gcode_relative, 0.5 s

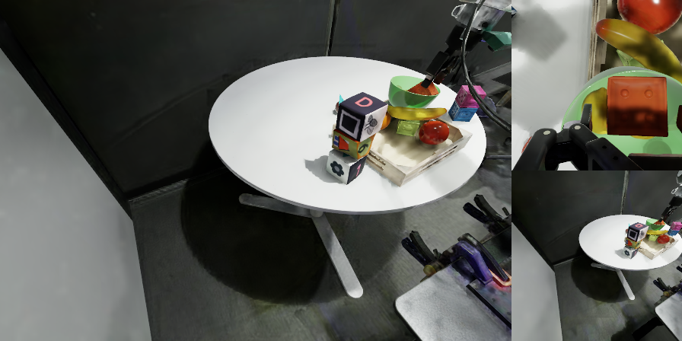R 601 -240 150, 10 24 -97, -17 96 22, 80. Camera 148 550 571, 65 -25 -71, -43 -90 -8

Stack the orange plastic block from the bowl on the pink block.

G91 G1 X0.8 Y1.8 Z-8.8 A0.0 B0.0 C0.0 S79.9
